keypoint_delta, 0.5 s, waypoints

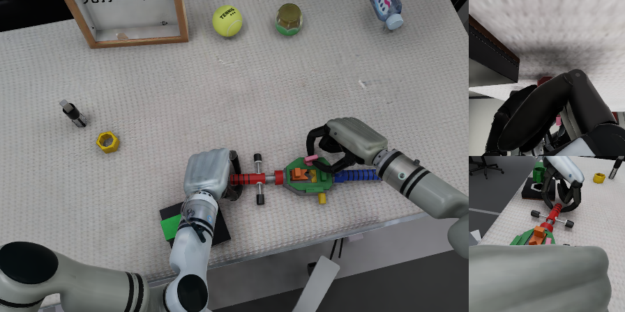R 155 729 241, -79 51 -33, -41 -5 91, 7, tips -13 100 102, -31 110 130, -29 87 77, -41 86 60, -60 81 54. L 13 758 208, 74 67 3, -5 1 100, 20, tips 16 96 109, 41 113 137, 36 84 80, 49 85 63, 64 81 53. Camera 770, 0 95 32, 100 0 0

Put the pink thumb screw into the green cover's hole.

R509503453473498595496499586t500500500i500500500 L500500500501500480499500519t500500500i500500500l500500500
